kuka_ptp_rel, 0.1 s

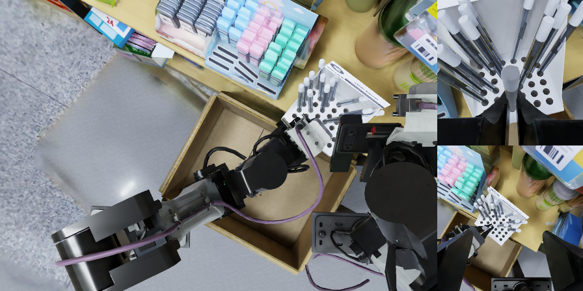R joints 40 48 74 -66 33 23, 194 -172 314, 84 0 -54, 1 -100 2, 87. L joints -64 98 26 54 -13 -4, 214 -119 68, 62 -73 -29, -76 -65 -1, 7. Camera 144 -12 872, 3 9 -100, 2 -100 -9

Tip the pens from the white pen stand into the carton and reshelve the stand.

L: PTP_REL {A1 -0.13, A2 0.22, A3 -0.04, A4 0.26, A5 -0.17, A6 0.05}
L: GRIP(27.4)
